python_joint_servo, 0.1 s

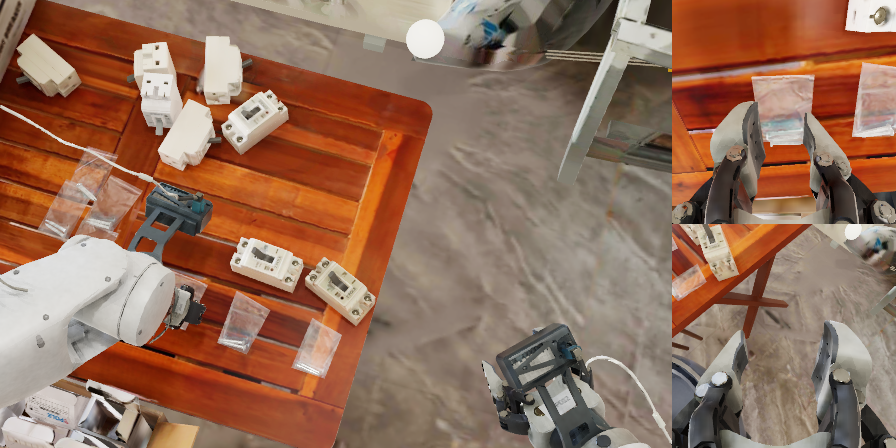R joints -42 -24 -2 -112 -30 11 7, 411 -114 118, 60 60 -53, 71 -71 0, 53. L joints 68 -46 -37 -94 32 30 -58, 388 263 16, 24 -2 -97, -9 -100 0, 31. Camera 157 -1 1104, 33 10 -94, 29 -96 0
right.servo_j([-0.738, -0.422, -0.032, -1.962, -0.521, 0.189, 0.119])
right.gripper.move(0.053)
left.servo_j([1.191, -0.800, -0.638, -1.634, 0.560, 0.521, -1.013])
left.gripper.move(0.031)

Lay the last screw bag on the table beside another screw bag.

right.gripper.move(0.054)
left.servo_j([1.194, -0.804, -0.637, -1.629, 0.562, 0.520, -1.007])
left.gripper.move(0.043)
